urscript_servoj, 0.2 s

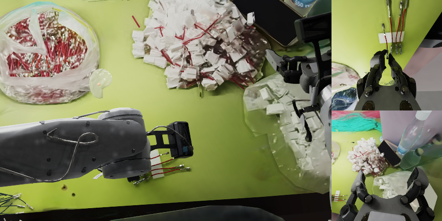R joints -87 -76 99 -125 -71 -6 62, 469 -285 195, 83 11 -54, 14 -99 1, 121. L joints 4 -72 24 -97 18 -2 -63, 307 47 29, 0 0 -100, -100 -6 0, 4. Camera 191 -8 1007, 22 -2 -98, -11 -99 0
servoj([-1.5252, -1.3289, 1.7317, -2.1776, -1.2434, -0.1129, 1.0854]) # right
rq_move(0) # right
servoj([0.0690, -1.2514, 0.4185, -1.6929, 0.3205, -0.0280, -1.0951]) # left
rq_move(246) # left

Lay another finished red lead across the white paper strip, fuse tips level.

servoj([0.0850, -1.2600, 0.4265, -1.6681, 0.3325, -0.0333, -1.0786]) # left
rq_move(255) # left
